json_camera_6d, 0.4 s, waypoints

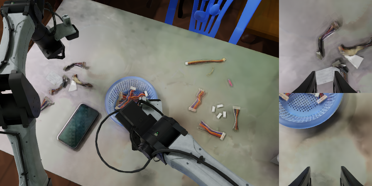R 29 123 746, -2 10 99, 100 -3 2, 36. L -278 -138 894, 18 30 94, 58 74 -35, 22. Camera 872, 0 -42 -91
{"right": {"position": [0.029, 0.123, 0.746], "rotation": [-0.033, -0.994, 0.101, 0.999, -0.031, 0.020], "gripper": 0.036}, "left": {"position": [-0.278, -0.138, 0.894], "rotation": [0.794, -0.607, 0.041, 0.581, 0.737, -0.347], "gripper": 0.022}}

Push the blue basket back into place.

{"right": {"position": [0.037, 0.134, 0.747], "rotation": [-0.055, -0.991, 0.123, 0.998, -0.054, 0.010], "gripper": 0.036}, "left": {"position": [-0.277, -0.138, 0.897], "rotation": [0.794, -0.606, 0.041, 0.581, 0.737, -0.346], "gripper": 0.023}}
